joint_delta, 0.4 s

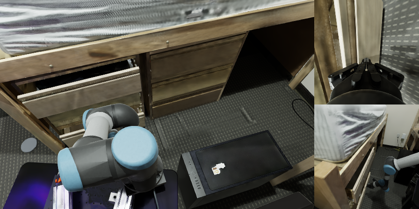R joints -183 42 51 -225 -88 88, 543 111 175, 67 0 -75, -75 0 -67, 1. Camera -214 5 1514, 53 -17 -83, -31 -95 -1

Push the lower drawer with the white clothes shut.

R504524400545498504499
